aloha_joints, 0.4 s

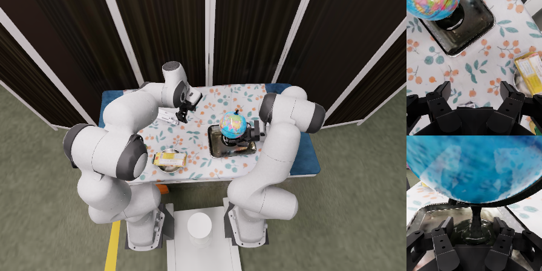R joints -19 39 -6 -129 71 97 146, 419 -205 38, 9 97 -24, 100 -10 -1, 60. L joints 13 -2 -36 -133 -15 130 64, 449 21 221, -8 -16 -98, -84 53 -2, 73. Camera -188 -35 1235, 46 -1 -89, -3 -100 -1
[0.228, -0.028, -0.637, -2.313, -0.258, 2.265, 1.114, 0.85, -0.327, 0.678, -0.107, -2.260, 1.231, 1.686, 2.541, 0.70]

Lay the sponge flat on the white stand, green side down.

[0.298, -0.202, -0.506, -2.613, -0.313, 2.418, 1.249, 1.00, -0.396, 0.660, -0.173, -2.213, 1.126, 1.599, 2.568, 0.70]
